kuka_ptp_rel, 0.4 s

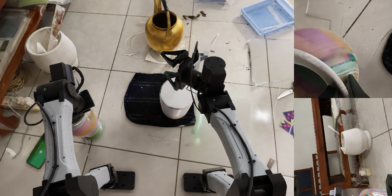R joints 9 76 55 7 -41 84, 378 -28 294, 62 77 -18, -15 -11 -98, 98. L joints 16 78 80 -80 -3 -13, 245 283 205, 19 12 -98, 49 -87 -1, 11. Camera 0 -11 861, 40 8 -91, 3 -100 -7

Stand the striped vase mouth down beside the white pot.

L: PTP_REL {A1 1.14, A2 0.82, A3 5.87, A4 -2.50, A5 7.66, A6 -1.24}
L: GRIP(0.0)
